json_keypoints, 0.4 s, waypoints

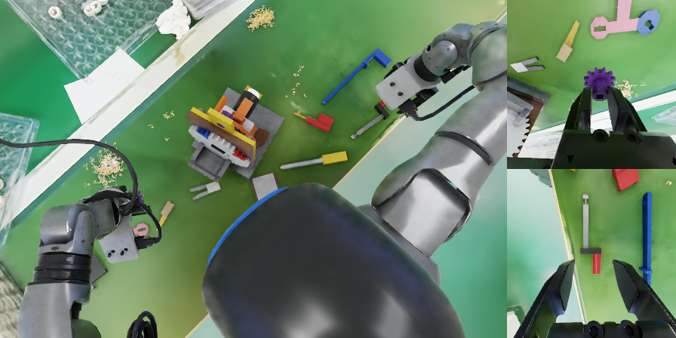R 102 -365 56, 5 26 -96, 99 -14 1, 47. L 302 119 69, 20 -15 -97, 58 82 0, 17. Camera 91 14 765, 14 -13 -98, -69 -72 0
{"right": {"points": [95.9, -396.9, 171.9, 68.8, -360.4, 55.8, 135.4, -370.2, 56.7]}, "left": {"points": [277.5, 137.6, 184.6, 312.8, 134.7, 68.5, 291.2, 104.2, 68.7]}}

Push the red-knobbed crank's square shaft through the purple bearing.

{"right": {"points": [95.8, -388.6, 128.0, 66.8, -356.6, 11.0, 133.7, -366.4, 11.3]}, "left": {"points": [278.9, 136.0, 187.8, 310.2, 125.2, 72.0, 298.5, 109.0, 72.1]}}
